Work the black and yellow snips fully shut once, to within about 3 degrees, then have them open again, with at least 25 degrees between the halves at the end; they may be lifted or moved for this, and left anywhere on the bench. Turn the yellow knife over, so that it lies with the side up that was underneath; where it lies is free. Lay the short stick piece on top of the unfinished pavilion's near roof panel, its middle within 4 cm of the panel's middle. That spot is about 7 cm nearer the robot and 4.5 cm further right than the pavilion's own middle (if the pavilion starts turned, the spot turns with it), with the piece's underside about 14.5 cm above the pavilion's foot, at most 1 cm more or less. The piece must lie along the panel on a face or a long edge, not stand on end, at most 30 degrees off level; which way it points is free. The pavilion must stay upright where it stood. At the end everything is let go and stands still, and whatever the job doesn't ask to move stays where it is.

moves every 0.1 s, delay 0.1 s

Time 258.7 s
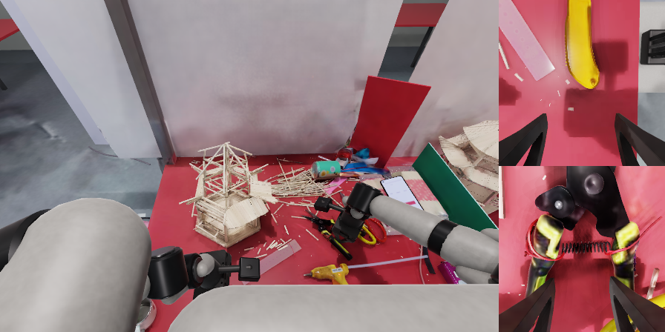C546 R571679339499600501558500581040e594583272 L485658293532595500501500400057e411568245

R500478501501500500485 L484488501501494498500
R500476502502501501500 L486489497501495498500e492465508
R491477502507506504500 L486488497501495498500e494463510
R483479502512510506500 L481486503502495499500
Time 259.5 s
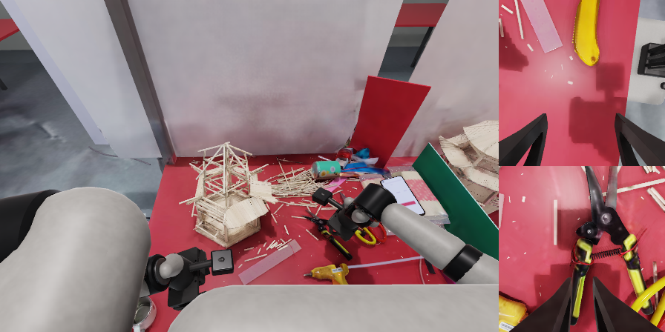C546 R560667337488597522572493569018e597591257 L474650292538592507516500401057e406545248

R473493498513511509500 L484487502501495498500
R472495499513511509500 L483487502502494498500
R472497504513511509500 L483488500501494498500
R473499508513511509500 L482489499500494499500
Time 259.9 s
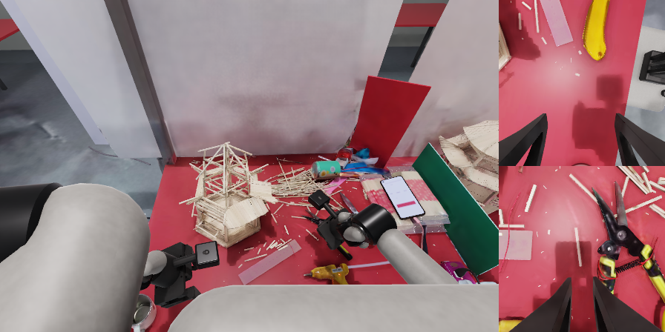C546 R550666336482590540582492556018e589602243 L469645293542590511523501403057e406535248

R475501512514511509500 L482488501501494499500
R477503514514512509500 L483488500501494498500e506478491
R479506513513512508500 L482488500501494498500e506480489
R481506512512511507500 L485485510504495499500
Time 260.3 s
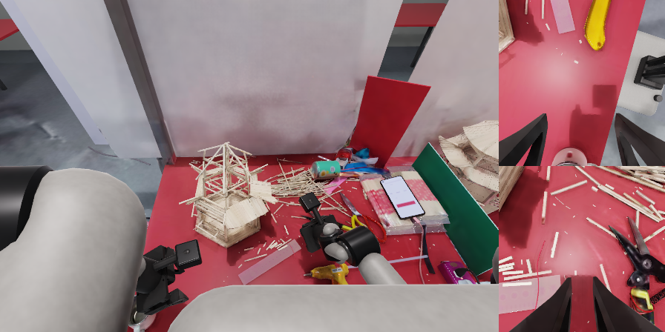C546 R539667339478577560591494541018e576609234 L462641289543589513533498405057e408526246

R487502509508507505500 L494486512504498498500
R488501508507506504500 L493492501501497499500
R489500510508507504500 L492493499500497499500
R487501508507506504500 L491493500500497499500
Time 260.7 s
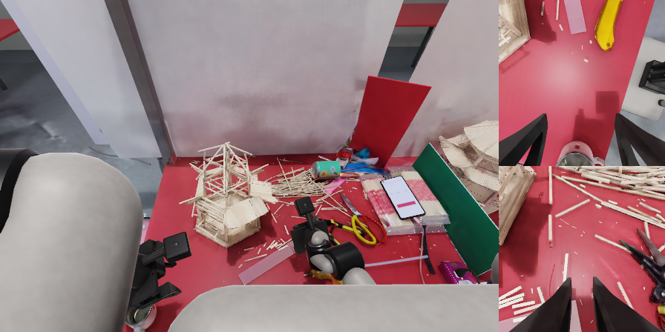C546 R534670342479568570595497531018e567611231 L459637292544588518535501406057e409521244

R490500507506505503500 L492494501500497499500
R495498506504503501500e483501498 L495497499
R498500505e486501498 L495496499500498499500
R498502505502501501500 L494495500500497499500
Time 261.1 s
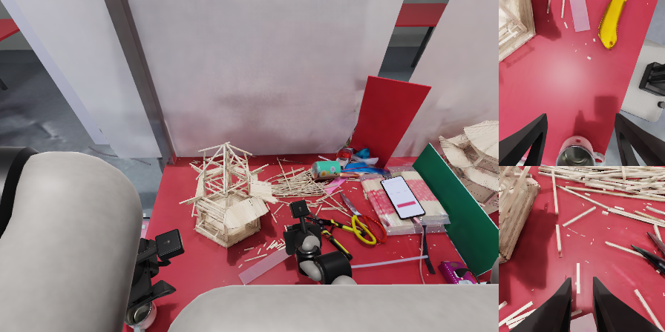C546 R530671343481563575597499525018e561612229 L457635292545587519538501408057e410519243

R500503506503501501500 L492495500500497499500e503494491
R500504504 L493494500e503495490
R501503504502501500500 L495491506502499499500
R501499505 L500491510503500499500
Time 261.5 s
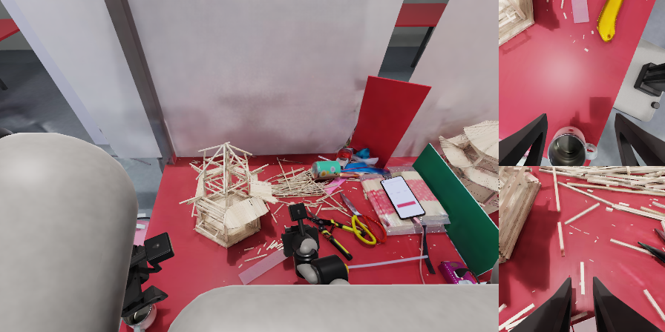C546 R529674343481562576597500525018e558613229 L453635291545587520542499409057e411517241

R502497505e494499501 L500498501
R503497505e495499500
R501497504
R502496504
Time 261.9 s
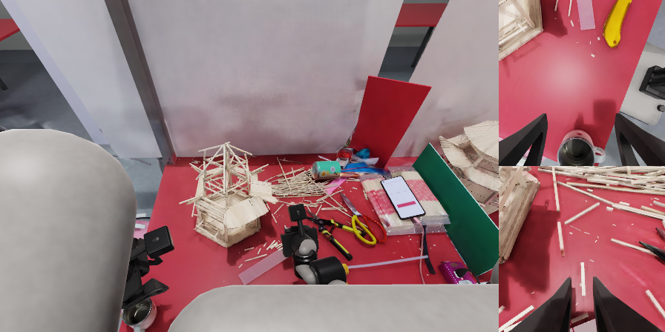C546 R529674343481561577597500524018e557613229 L453633292545587522542501409057e411516241

R502496504
R502497504
R501497503
R500498501
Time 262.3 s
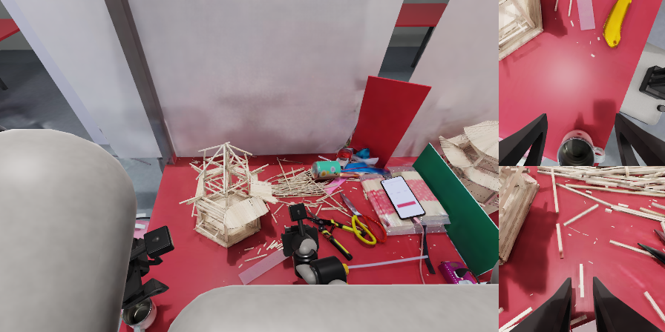C546 R529674344481561577597500524018e557613229 L453633292545587522542501409057e411516241

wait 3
R499502503
R498506505
R499504505
R500501505
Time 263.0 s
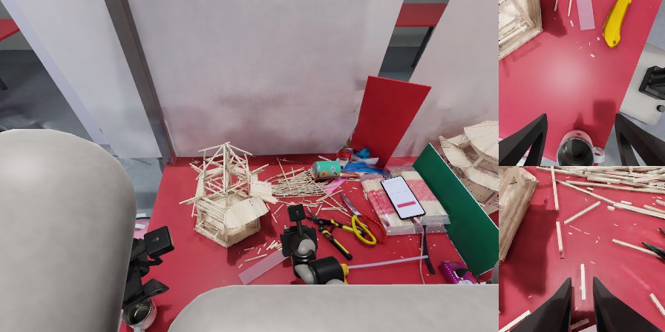C546 R528676345481561577597500524018e556613231 L453633292545586522542501409057e411516241

R499502505
R499504504500499500500
R499503503
R501502503
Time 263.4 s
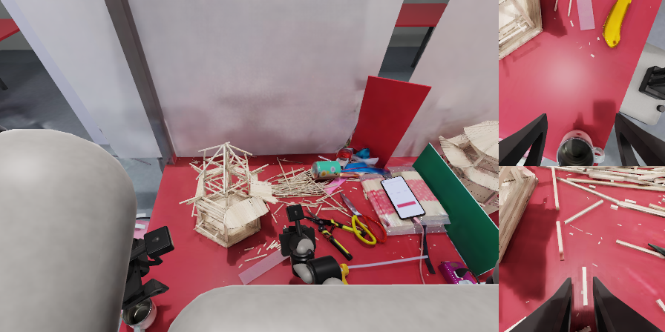C546 R528678346480561577597500525018e555613232 L453633292545586522542501409057e411516241

R501502502
R501501501e494499500
R500500501e494499500
R499500501
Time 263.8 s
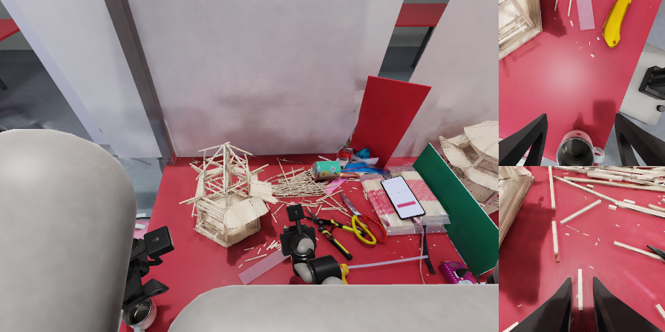C546 R529679347481560577597499525018e555613233 L453633292545586522542501409057e411516241

R498502498
R499501498
hold
hold
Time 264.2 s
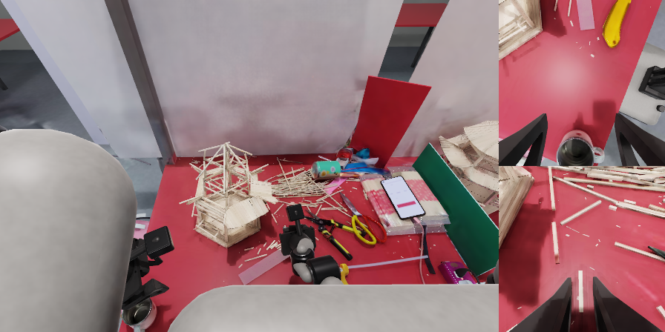C546 R528679347480560577597500525018e554613234 L453633292545586522542501409057e411516241

hold
hold
hold
hold
hold
hold
hold
hold
hold
hold
R500500500
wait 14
R500501500
hold
hold
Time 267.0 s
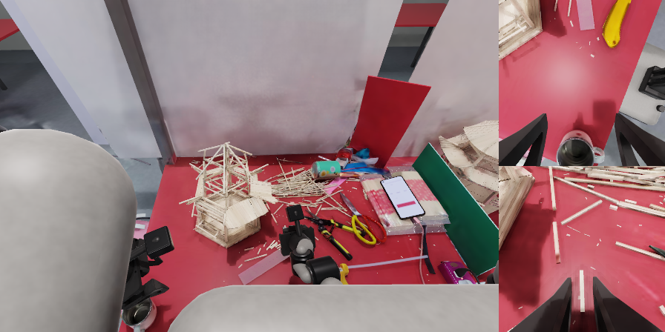C546 R528679347480560578597500525018e554613233 L453633292545586522542501409057e411516241

R501501498
R501501498
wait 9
R501500500499500500483
R501500499499500500483
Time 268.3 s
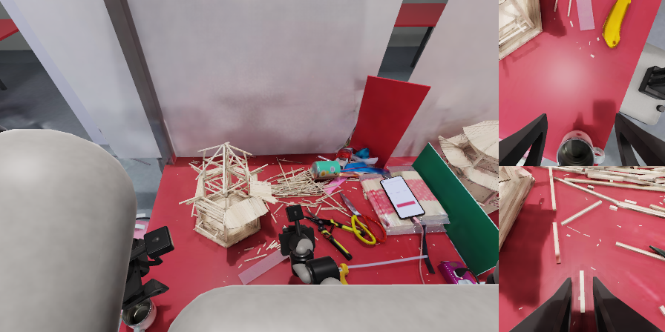C546 R529679347481560578597500524011e554613234 L453633292545586522542501409057e411516241

R496500498
R495499498
R495499498
R495499498
R495499498
R495499498
R495499498
R495499498
R495499498
R495499498
R495499498
R495499498
R495500498
R495499498
R495499498
R495499498
R495499498
R498490497501498501499
R501481496502497501499
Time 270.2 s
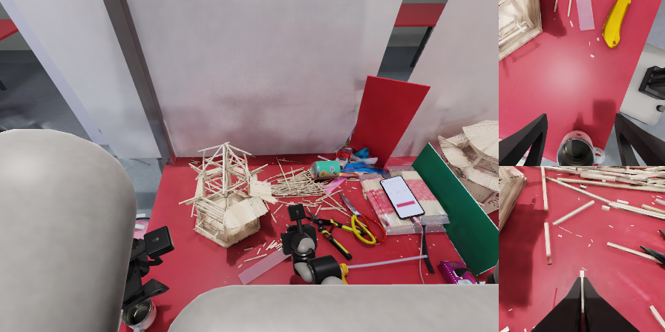C546 R530679347481560577597499524002e554613233 L453633292545586522542501409057e411516241

R500471493504495502499
R497464494505494502499
R489455489507492503499
R481448483508490504499
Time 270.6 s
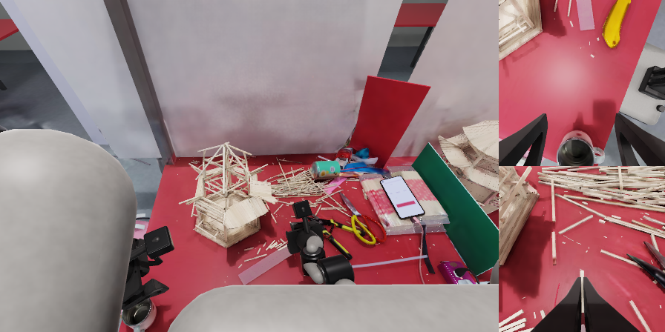C546 R530667344475556579595499531002e560612226 L453633292545586522542501409057e411516241

R475447478508489504499
R474448477508489503499
R467452477508489503499
R462456477508490503499e522490491
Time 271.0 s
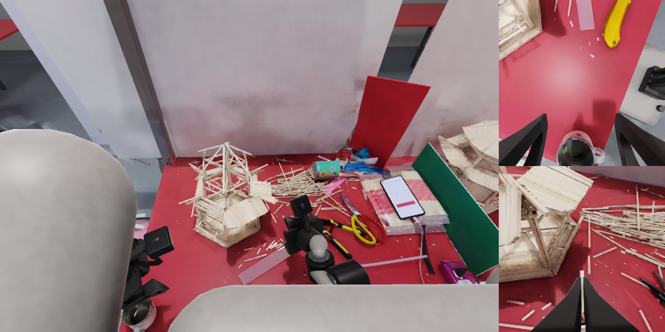C546 R522649337462547580590499543002e566610218 L453633292545586522542501409057e411516241

R462467483507492503499e518493501
R467474492506494502499
R472474500507495502499
R476482508506497502499
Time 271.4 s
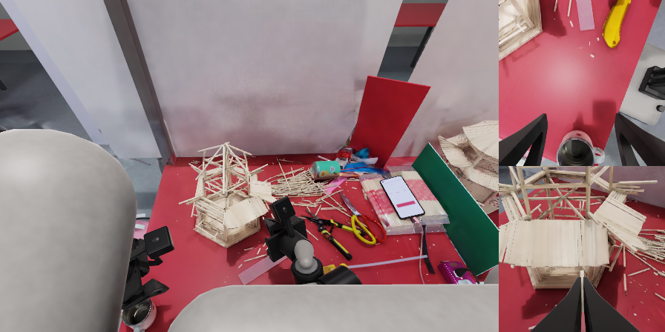C546 R506639329451541577584499554002e570608219 L453633292545586522542501409057e411516241

R479489515505499502499
R481490517504499502499e494504521
R488487512504499502499e499501515
R491488512504500502499
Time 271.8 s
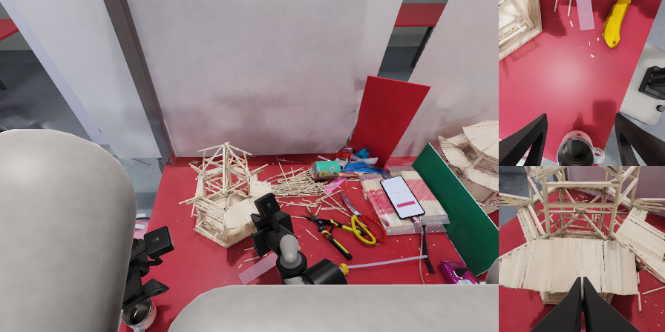C546 R500639333449539577583497556002e568609223 L453633292545586522542501409057e411516241

R490491510503500502499
R489491509503500502499
R491489509503500502499
R491490508503500502499
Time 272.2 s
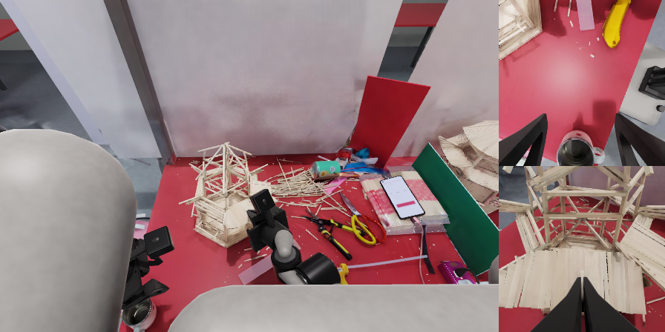C546 R497639336449538577583498556002e567610227 L453633292545586522542501409057e411516241

R492490508503500502499
R491490508503500502499
R492489507503499502499
R494489505503499502499
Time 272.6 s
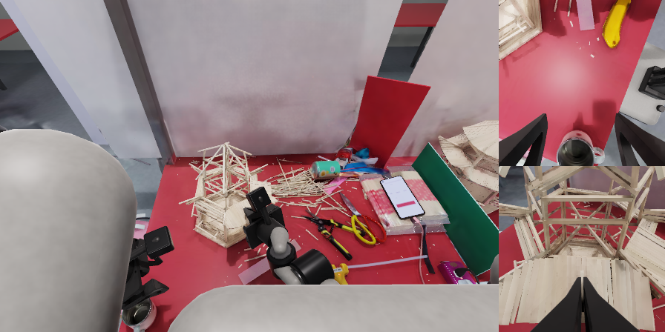C546 R495640338448538577582498557002e565611229 L453633292545586522542501409057e411516241

R495489503503500502499
R495490502502500502499
R496490501
R496490501
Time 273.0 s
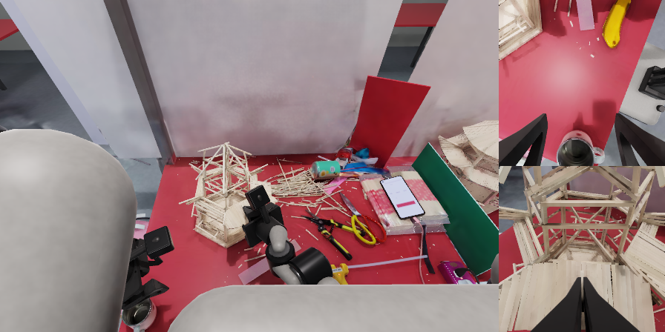C546 R495639339448537577582497557002e565611229 L453633292545586522542501409057e411516241

R497490501
R498492501
R499494501
R499495501
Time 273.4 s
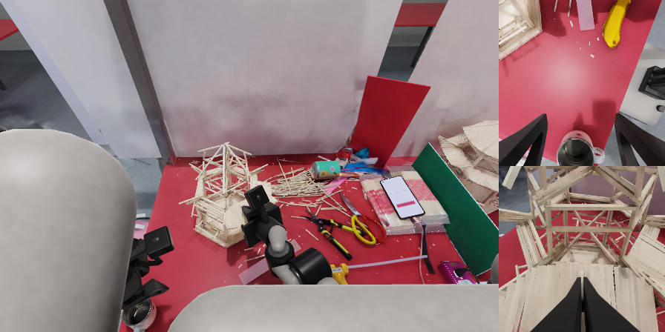C546 R494639339448537577582498557002e565611229 L453633292545586522542501409057e411516241

R499496501
R500497501
R500498501
R500498500
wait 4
R500502501
R500505502
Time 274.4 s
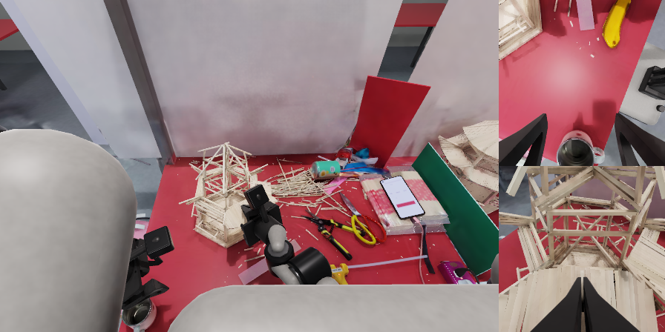C546 R493638339447536577582498557002e565611229 L453633292545586522542501409057e411516241

R500506502
R500508501
R501507502
R502506503
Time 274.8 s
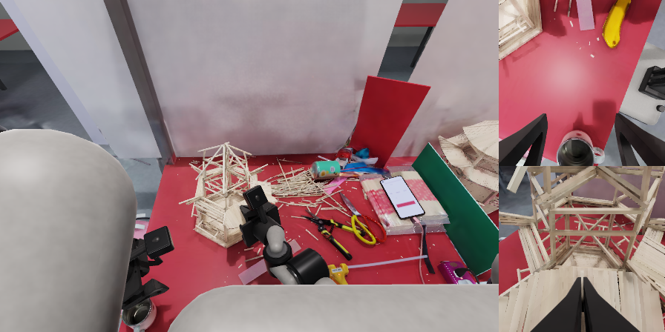C546 R492639339447535577582498557002e564611230 L453633292545586522542501409057e411516241

R502506503
R502505502
R502503501
R502502501
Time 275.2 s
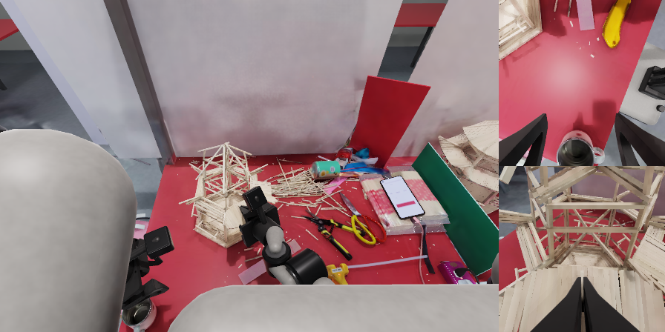C546 R492640340447535578582498557002e563611230 L453633292545586522542501409057e411516241

R502502501
R502502501
R502502501
R501502500
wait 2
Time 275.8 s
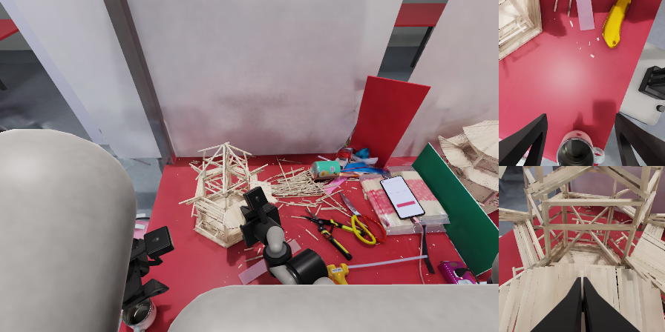C546 R493641340448535578582498557002e563611230 L453633292545586522542501409057e411516241

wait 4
R500499500500500500514
R500499500500500500512
R500499500500500500509
hold
hold
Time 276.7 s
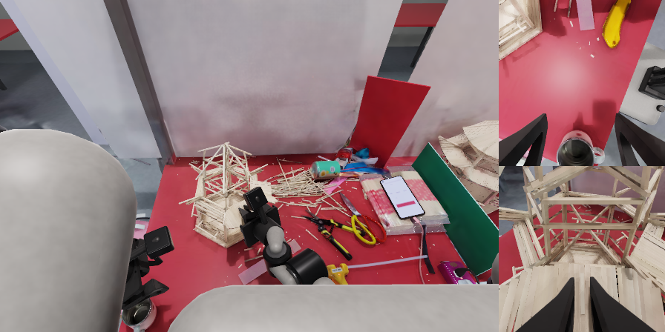C546 R493641340448535578582498557013e564611230 L453633292545586522542501409057e411516241

hold
R501495498
R503491496
R505487492
R505488488
R510487477
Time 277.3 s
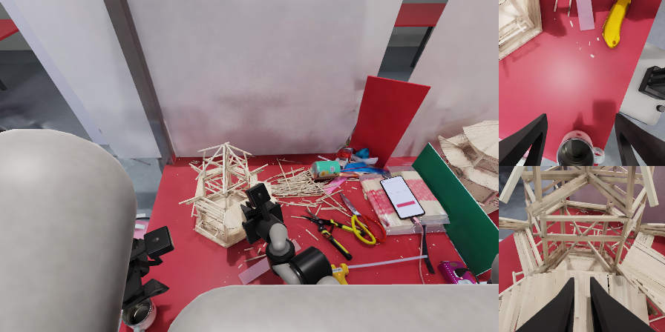C546 R495637340448534578583497556013e565611229 L453633292545586522542501409057e411516241

R515482469
R520481464
R521483462
R514492476
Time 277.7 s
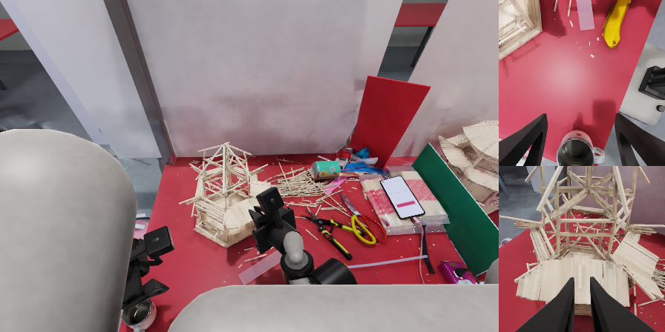C546 R501628329447533578582497557013e573608221 L453633292545586522542501409057e411516241

R504501490e511494497
R501503497e506497503
R501502498
R500502497
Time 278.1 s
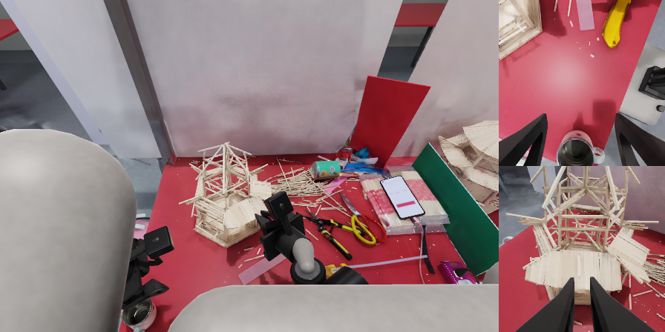C546 R503626326448534578582497556013e577605217 L453633292545586522542501409057e411516241

R500502497
R500501497
hold
hold
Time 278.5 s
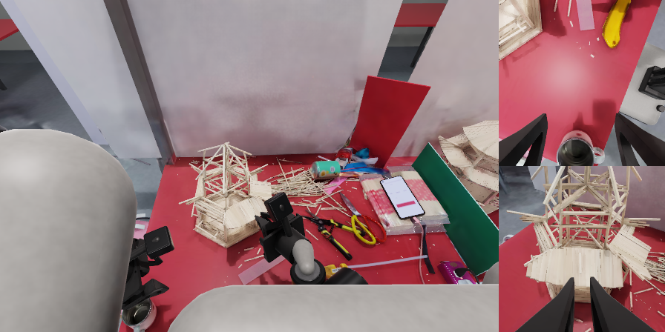C546 R503627325448535578582497557013e577605217 L453633292545586522542501409057e411516241

hold
hold
hold
hold
